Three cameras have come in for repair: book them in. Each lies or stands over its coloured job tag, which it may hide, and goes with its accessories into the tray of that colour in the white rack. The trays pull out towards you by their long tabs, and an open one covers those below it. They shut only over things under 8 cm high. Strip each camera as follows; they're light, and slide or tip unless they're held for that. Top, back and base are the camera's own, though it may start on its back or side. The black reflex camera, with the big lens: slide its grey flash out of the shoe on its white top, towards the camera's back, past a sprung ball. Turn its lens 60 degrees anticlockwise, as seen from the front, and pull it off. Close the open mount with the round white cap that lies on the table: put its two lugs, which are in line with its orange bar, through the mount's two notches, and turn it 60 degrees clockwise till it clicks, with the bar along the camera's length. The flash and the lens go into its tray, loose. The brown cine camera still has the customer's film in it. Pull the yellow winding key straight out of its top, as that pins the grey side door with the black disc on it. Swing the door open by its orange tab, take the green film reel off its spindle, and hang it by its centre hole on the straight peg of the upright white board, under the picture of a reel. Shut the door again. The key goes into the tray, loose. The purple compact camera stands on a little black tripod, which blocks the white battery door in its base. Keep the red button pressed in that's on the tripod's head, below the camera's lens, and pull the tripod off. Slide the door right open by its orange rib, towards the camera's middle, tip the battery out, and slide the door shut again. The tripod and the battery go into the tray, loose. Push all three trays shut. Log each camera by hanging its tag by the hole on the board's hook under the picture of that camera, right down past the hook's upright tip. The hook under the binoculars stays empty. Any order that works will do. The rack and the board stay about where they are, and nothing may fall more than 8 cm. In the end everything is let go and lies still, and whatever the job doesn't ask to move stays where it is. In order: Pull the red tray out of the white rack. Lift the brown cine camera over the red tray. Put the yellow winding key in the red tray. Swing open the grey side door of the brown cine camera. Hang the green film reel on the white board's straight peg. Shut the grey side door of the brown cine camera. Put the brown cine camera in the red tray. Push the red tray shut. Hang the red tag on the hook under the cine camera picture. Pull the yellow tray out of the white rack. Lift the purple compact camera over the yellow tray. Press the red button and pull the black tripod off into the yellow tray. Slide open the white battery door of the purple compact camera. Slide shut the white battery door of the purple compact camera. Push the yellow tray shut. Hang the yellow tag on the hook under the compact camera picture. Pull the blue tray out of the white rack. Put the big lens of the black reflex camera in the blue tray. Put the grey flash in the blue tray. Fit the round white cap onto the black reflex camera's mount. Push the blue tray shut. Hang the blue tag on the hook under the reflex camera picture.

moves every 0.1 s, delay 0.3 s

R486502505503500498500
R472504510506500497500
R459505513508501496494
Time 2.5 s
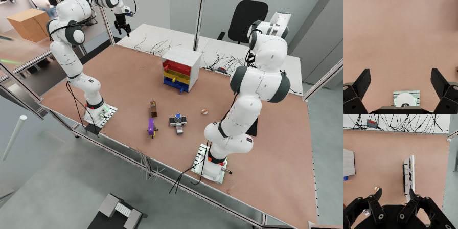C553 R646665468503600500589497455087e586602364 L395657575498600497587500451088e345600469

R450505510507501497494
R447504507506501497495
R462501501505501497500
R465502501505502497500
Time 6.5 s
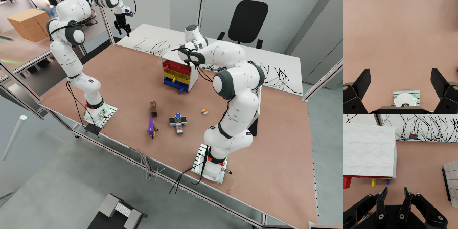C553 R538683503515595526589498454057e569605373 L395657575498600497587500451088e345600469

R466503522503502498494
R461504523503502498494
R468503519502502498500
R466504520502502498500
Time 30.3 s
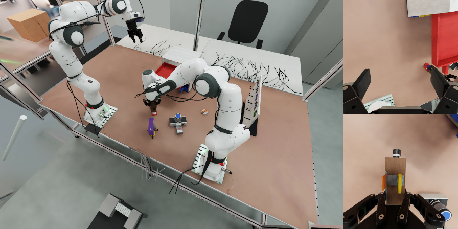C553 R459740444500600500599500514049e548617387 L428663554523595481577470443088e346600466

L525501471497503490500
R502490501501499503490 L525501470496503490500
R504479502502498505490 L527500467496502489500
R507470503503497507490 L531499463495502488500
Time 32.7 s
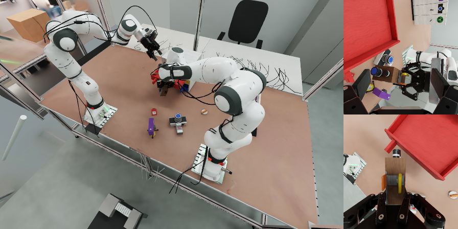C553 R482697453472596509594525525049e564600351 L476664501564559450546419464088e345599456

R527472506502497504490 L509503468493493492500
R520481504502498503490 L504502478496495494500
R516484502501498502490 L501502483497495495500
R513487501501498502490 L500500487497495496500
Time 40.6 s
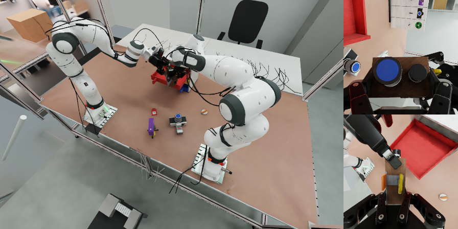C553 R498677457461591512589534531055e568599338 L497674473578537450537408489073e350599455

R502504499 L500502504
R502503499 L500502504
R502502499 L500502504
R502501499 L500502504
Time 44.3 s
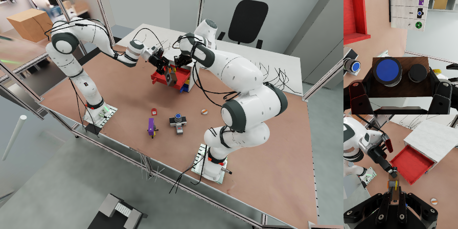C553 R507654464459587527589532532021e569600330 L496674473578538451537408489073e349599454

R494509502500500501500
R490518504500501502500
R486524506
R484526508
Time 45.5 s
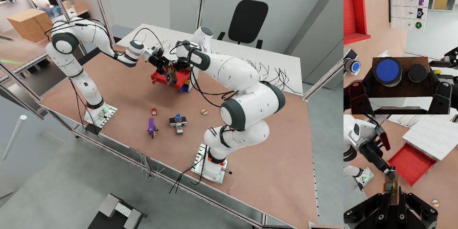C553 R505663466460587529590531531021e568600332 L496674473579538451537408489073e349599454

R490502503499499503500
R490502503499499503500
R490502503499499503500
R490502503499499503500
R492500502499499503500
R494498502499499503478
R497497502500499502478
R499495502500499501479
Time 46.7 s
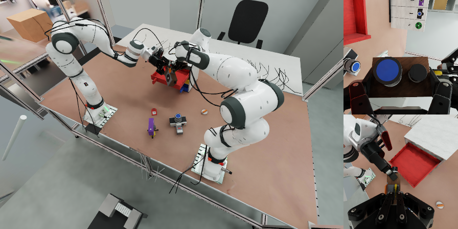C553 R502664466458586528589534531007e568599334 L496674473579538451537408489074e349599454

R502499500 L501500498
L501501498
L500501498
R503496500 L500501498
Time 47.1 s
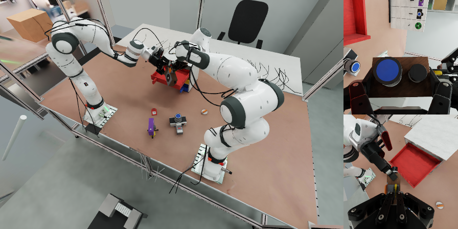C553 R502664467457586527589534531006e568599335 L496674474579538451537408489074e349599454

R504493499 L500501498
R505489499 L500502498
R506486499 L500502499
R507484499 L499504499
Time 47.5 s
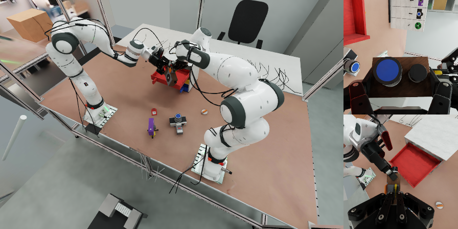C553 R502663466457586527589534532006e568599335 L497673473579537451537408489074e349599454

R508482499 L498505500
R507485499 L498505500
R505488499 L498505499
R504491499503501499493 L499503499
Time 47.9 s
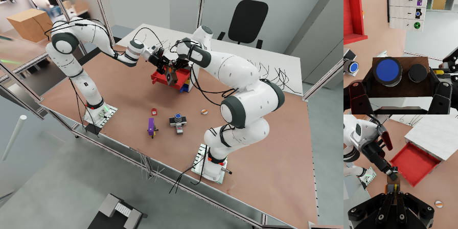C553 R503661466457586525588535532006e569599335 L497673473579537451537408489074e349599454

R504493499503501499493 L499502499
R504493499503501499493
R504493499503502499494
R504494499503502499494
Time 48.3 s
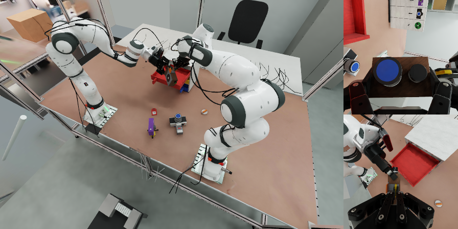C553 R504660466456586525588535532006e569599335 L496674473579537451537408489074e349599454

R504496499
R503502497 L501498502
R502506496 L502497505
R502509496 L502497505
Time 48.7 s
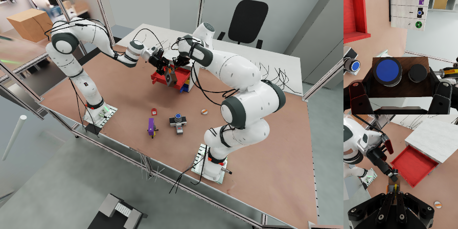C553 R504657467456585528588535532006e569599334 L496675472578538450537408489073e349599454

R501509497 L502497505
R501506497 L502497505
R500503498 L502497505
L501498504
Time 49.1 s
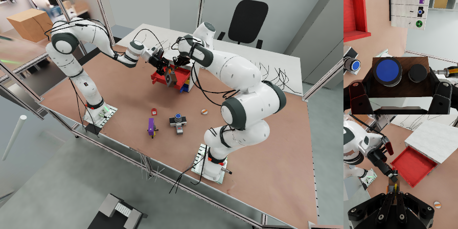C553 R504657466456585528588534532006e569600333 L496675472578538450537408489073e349599454

L501499503
hold
hold
hold
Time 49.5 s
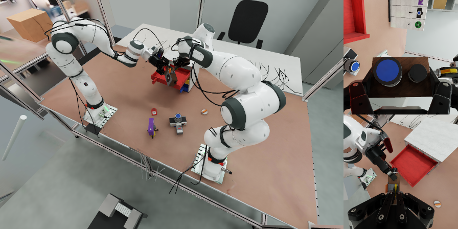C553 R504658466457586528588534532006e569600333 L496674473579537451537408489073e349599454

hold
hold
R506487499
R512473497
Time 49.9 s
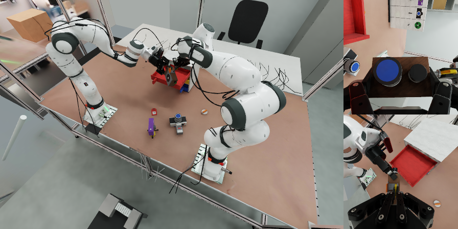C553 R505658466458586528589534531006e569600332 L496674473579537451537408489073e349599454

R514471499496496501494
R514473501492492503494
R511494512489489504494
R507514525489486505494
R501524530489486506494
R495534534489487507494
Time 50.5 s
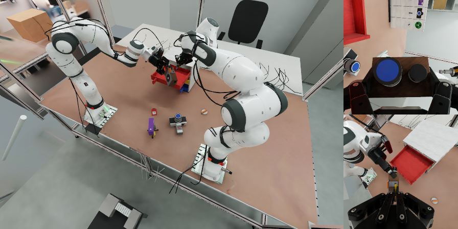C553 R509652464457587525589534531006e569600332 L496674473579538451537408489073e349599454

R491537534490487508493
R489532531491488508494
R488532529492488509494
R488532527492489509494
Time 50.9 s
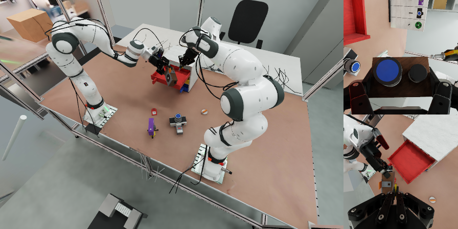C553 R513660469455588514586538535006e570599342 L496674473579538451537408489073e349599454

R488530525493490509494
R489533525493489509494
R488536524492489510494
R488534523492489510494
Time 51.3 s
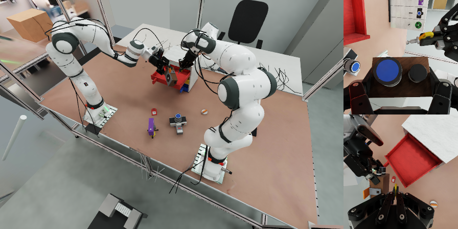C553 R513671476452588504582543538006e570600356 L496674473579538451537408489073e349599454

R489536521491489510494
R488537520491488510494
R488536516493490510494
R488533513495493509494
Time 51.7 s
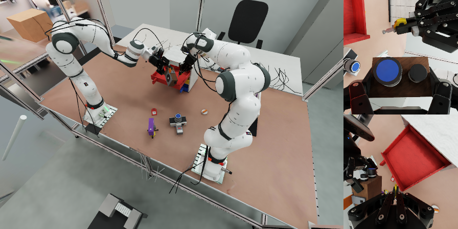C553 R513683480449586495578548541006e571603368 L496674473579538451537408489073e349599454

R489528509497495507494
R489521507499496506494
R489516507500497506494
R489514507501498506494
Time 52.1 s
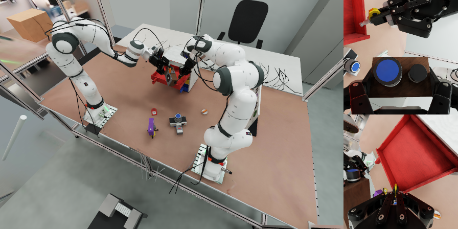C553 R513696483447584485573554542006e571607379 L496674473579538451537408489073e349599454

R489514506500498506494
R489515505500498506494
R489515504500498506494
R489515503500498506494
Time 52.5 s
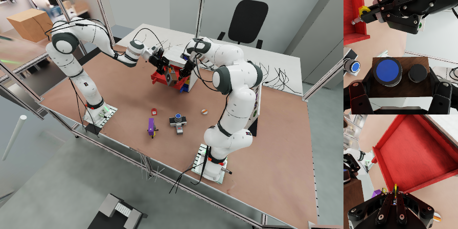C553 R513699484447583485573554543006e571608381 L496674473579538451537408489073e349599454

R489515503500498505494
R489513503500498505494
R489510503501498505494
R488508503501498505494
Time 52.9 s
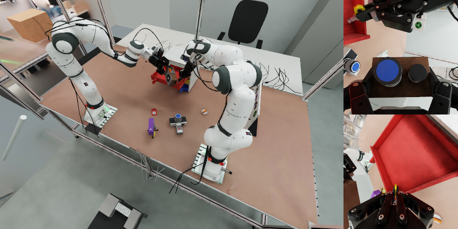C553 R513702484447583485572554542006e571609382 L497674473579538451537408489073e349599454

R488506503501498505494
R488506502500498505494
R488506502500498506494
R490506502500498504494
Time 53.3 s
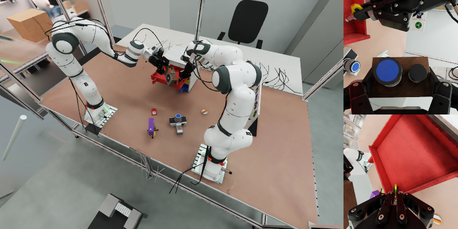C553 R513703484447583485573554542006e571609383 L497674473579538451537408489073e349599454

R494505502500499503494
R497503502
R499499502
R501497502
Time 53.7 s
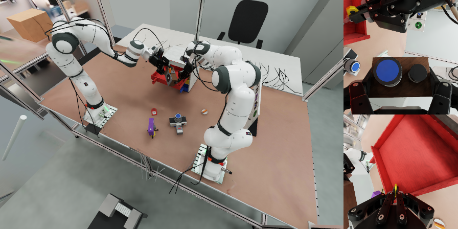C553 R510705484443581484569557544006e571610384 L497674473579538451537408489073e349599454

R501497502
R500496502
R500497501
R500498500
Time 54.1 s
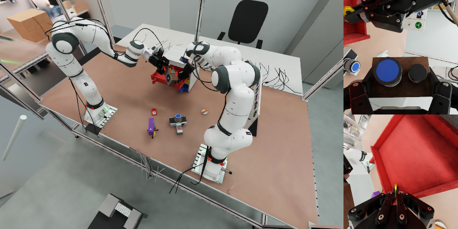C553 R510705485443580484569558544006e571610384 L497674473579538451537408489073e349599454

hold
hold
hold
hold
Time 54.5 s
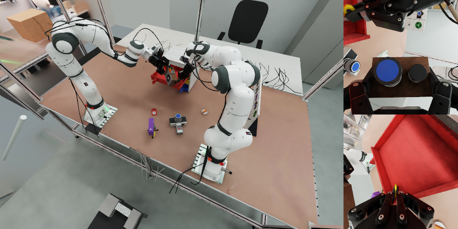C553 R510705485443581485569557544006e571610384 L497674473579538451537408489073e349599454

R500499499499499500518
R500499499499499500518
R500499499500499500518
R500500500500500500507
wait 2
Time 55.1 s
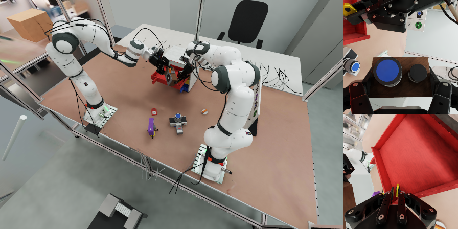C553 R510704485443580484569558544020e571610384 L497674473579538451537408489073e349599454

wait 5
R504492500
R508483501
R511475502
R514468503
R514464502
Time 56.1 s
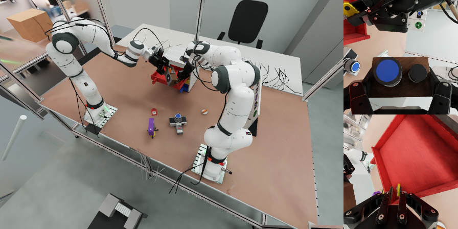C553 R510704485443580484569558544024e571610384 L497674473579538451537408489073e349599454

R514462501
R514462500
R514463500499501497500
R512459495501504495500
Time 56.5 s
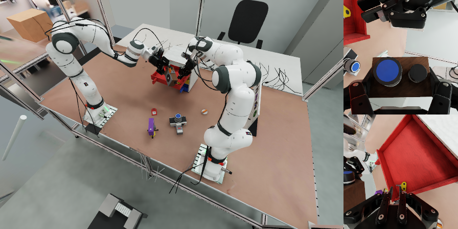C553 R513696487442580484567559545024e572609383 L497674473579538451537408489073e349599454

R510455491502507492500
R503447479504509489500
R496439468505510488500
R487437457505510487500
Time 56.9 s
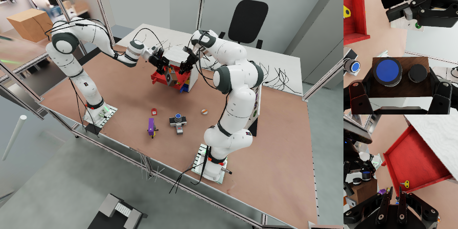C553 R514684487441579485567559545024e572608380 L497674473579538451537408489073e349599454

R482441449505510487500
R479449444506511487500
R477456444506512487500
R484476457506511488500
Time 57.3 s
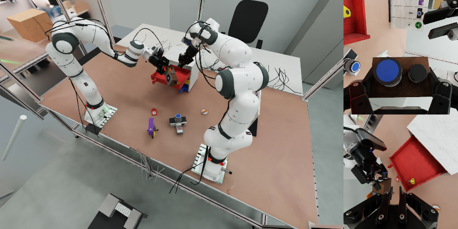C553 R510662480446584495576551541024e571603366 L497674473579538451537408489073e349599454

R491494472506510490500
R497507486505508492500
R501514494504507493500
R502514498504507493500
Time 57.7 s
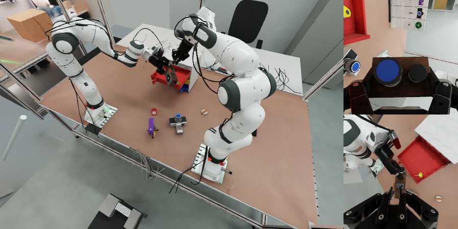C553 R501649466453588502582543538024e570599352 L497674473579538451537408489073e349599454

R501511498504507494500
R499508495505507494500
R501506494505506494500
R504505495504505494500
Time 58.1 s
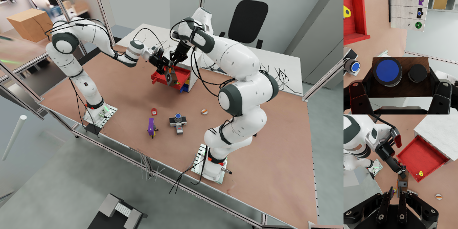C553 R499650464456589505585540535024e569599347 L497674473579538451537408489073e349599454

R506504496503505495500
R507504498503504495500
R508504499503504495500
R508505500503504496500
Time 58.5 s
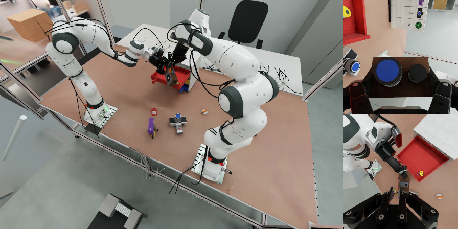C553 R497651463457590507586538534024e569599346 L497674473579538451537408489073e349599454

R505504499503503497500
R504502498502502498500
R503501498
R502500500
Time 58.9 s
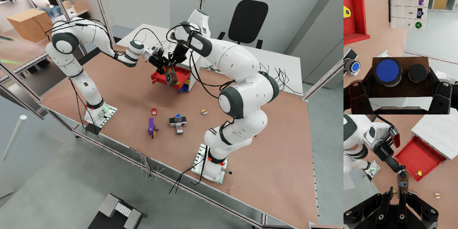C553 R498651463460591510588536532024e569599345 L497674473579538451537408489073e349599454

R502500501
R501500503
R501500503
R500500502
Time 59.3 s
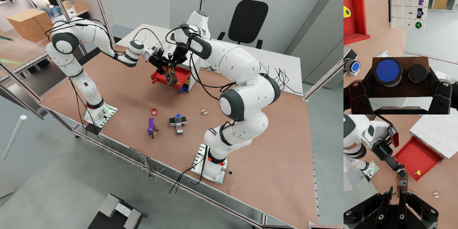C553 R499652462461591512589534532024e569599342 L497674473579538451537408489073e349599454

R499500501
R498500501
R498500501
R498500501
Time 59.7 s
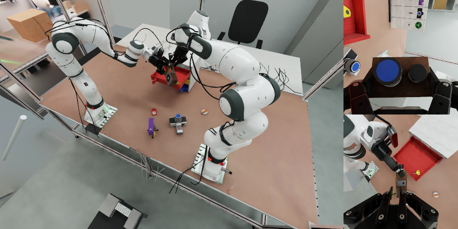C553 R499652462461591512589534531024e569599342 L497674473579538451537408489073e349599454

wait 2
R494509503
R490518504500499499500
R487525505
R487529505
R491524504
R494518503
R497510502
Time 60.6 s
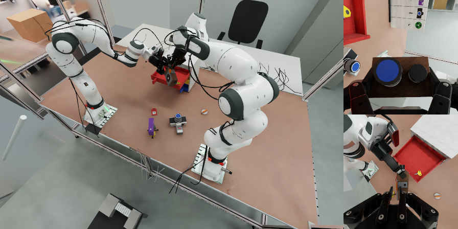C553 R496656463461592511589533532024e568599344 L497674473579538451537408489073e349599454

R498505501
R499503500
R499503500
R499503500
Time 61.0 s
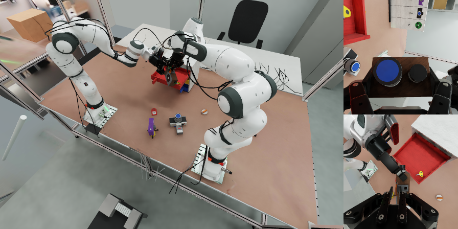C553 R494661464461592511589534532024e568599346 L497674473579538451537408489073e349599454

R499503499
R499502499
hold
hold
hold
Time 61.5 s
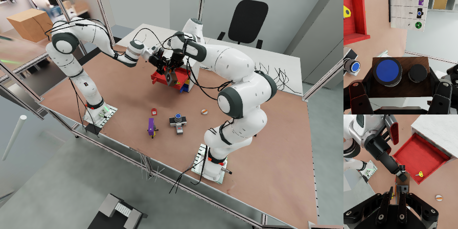C553 R494662464462592511589533532024e568599346 L497674473579538451537408489073e349599454

R501499500499501501487
R501500500499501501487
R501500500499501501487
hold
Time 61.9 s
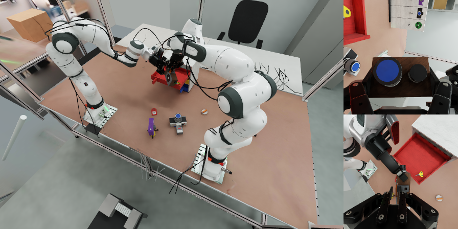C553 R494662464462592511589533532024e568599346 L497674473579538451537408489073e349599454

hold
hold
hold
hold
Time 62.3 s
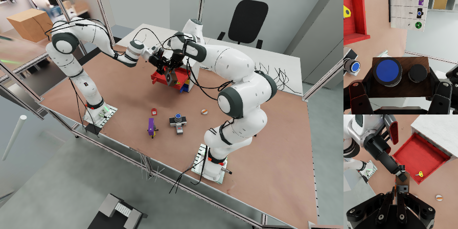C553 R495662464462592511589533532011e568599346 L497674473579538451537408489073e349599454

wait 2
R494498498503492499500
R490496496506485498500
R487494494509478498500
R486493494511475497500
R486493493511473497500
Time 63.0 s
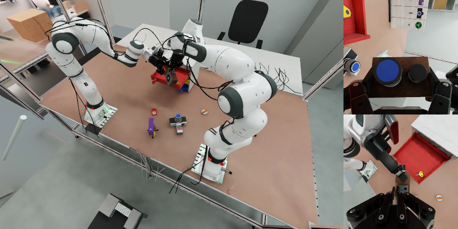C553 R494662463462592511588533534011e568599346 L497674473579538451537408489073e349599454

R486493492512473496500
R487493491512473496500
R488493490512473496500
R489493489513473496500
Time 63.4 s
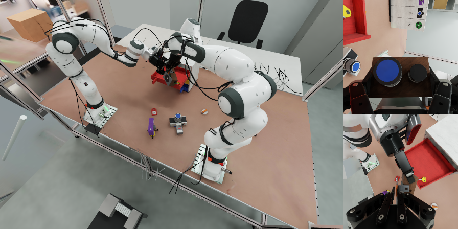C553 R490661461461592511579527555011e568599345 L496674473578538451537408489073e349599454

R490494488513472496500
R492495487513472496500
R493496486513473496500
R495497485513473495500
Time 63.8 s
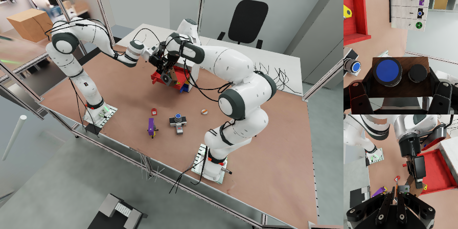C553 R486660458461591510562518576011e568599344 L496674473578538451537408489073e349599454

R497498484513473495500
R499499482514473495500
R501500481514473495500
R503501481514474495500
